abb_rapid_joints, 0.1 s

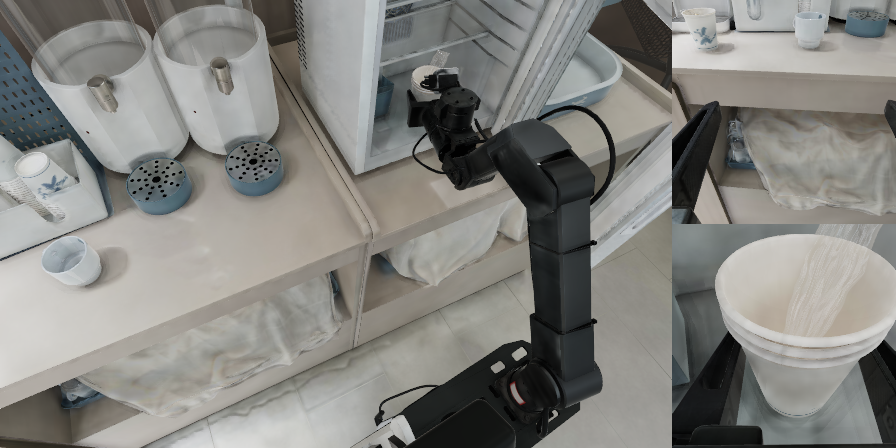R joints -10 132 -66 -57 -12 1, 564 -467 106, 92 -38 -14, -38 -92 0, 64. L joints 1 0 1 -1 -1 -2, 118 330 121, 100 2 2, 2 -100 1, 101. Camera 59 33 666, 47 -26 -84, -49 -87 0
T_ROB_R: MoveAbsJ [-10.3,131.6,-66.0,-57.1,-12.4,1.5], vmax, fine, tool0;
T_ROB_R: g_MoveTo 63.9;
T_ROB_L: MoveAbsJ [1.2,0.0,0.8,-1.4,-0.6,-1.8], vmax, fine, tool0;
T_ROB_L: g_MoveTo 100.7;

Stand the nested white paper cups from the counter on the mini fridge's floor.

T_ROB_R: MoveAbsJ [-10.5,131.6,-66.0,-57.3,-12.4,1.5], vmax, fine, tool0;
T_ROB_R: g_MoveTo 63.1;
